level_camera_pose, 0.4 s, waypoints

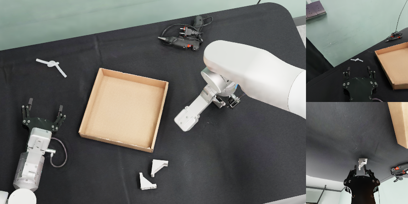R 192 921 389, 17 97 15, -64 0 76, 28. L -281 898 354, 7 13 99, 93 34 -11, 70. Camera 976, 0 92 38, 100 0 0
R548730347517597515436500576028 L430724338507513599593534489070

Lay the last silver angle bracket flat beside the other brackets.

R549735348518597515436500577028
